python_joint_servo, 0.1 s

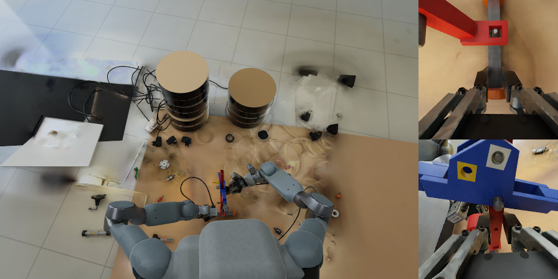R joints -29 56 -41 56 43 -5 -71, 323 -29 143, -30 86 -41, 81 0 -59, 18. L joints 24 -52 78 -87 -27 16 9, 223 13 17, 0 -51 -86, -100 0 0, 18. Camera 66 52 1517, 40 -2 -92, -5 -100 0
right.servo_j([-0.512, 0.985, -0.710, 0.971, 0.749, -0.089, -1.236])
right.gripper.move(0.018)
left.servo_j([0.419, -0.906, 1.353, -1.517, -0.466, 0.276, 0.155])
left.gripper.move(0.018)

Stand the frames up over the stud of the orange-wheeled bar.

right.servo_j([-0.491, 0.987, -0.756, 0.955, 0.781, -0.071, -1.229])
right.gripper.move(0.000)
left.servo_j([0.420, -0.905, 1.354, -1.518, -0.467, 0.276, 0.154])
left.gripper.move(0.000)
